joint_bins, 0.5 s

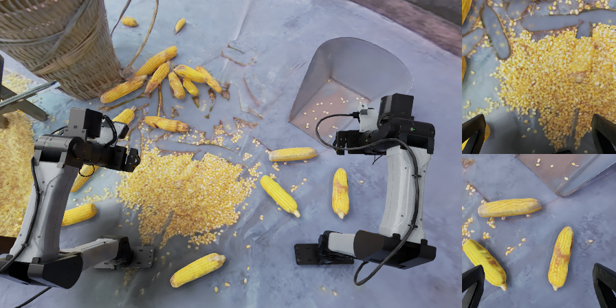R joints -13 77 97 -84 -7 -11, 274 -392 299, 45 1 -89, 0 -100 -2, 98. L joints -6 71 87 -81 4 6, 251 312 271, 41 -11 -91, -23 -97 2, 98. Camera -114 -7 930, 50 -2 -87, -2 -100 1

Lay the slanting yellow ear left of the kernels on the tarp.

128 128 128 128 128 128 255 64 118 102 135 116 102 255
